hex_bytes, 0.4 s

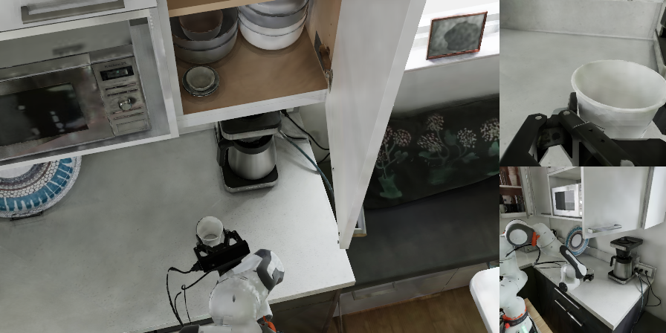R -119 1666 795, -44 24 87, 89 2 45, 71. Camera 1735, 0 85 52, 100 0 0

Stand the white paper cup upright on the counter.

8028058018008008002F6
